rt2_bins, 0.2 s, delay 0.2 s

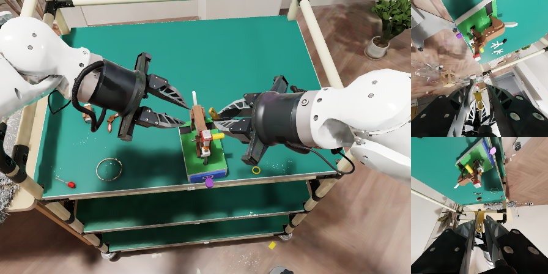R 483 -50 290, 47 66 -59, -87 48 -15, 17. L 509 17 277, -2 -81 -59, 92 -24 30, 26. Camera 179 6 746, 51 -5 -86, -9 -100 1

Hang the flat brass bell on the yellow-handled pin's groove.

0 132 131 121 125 122 139 255 128 128 128 128 128 128 177
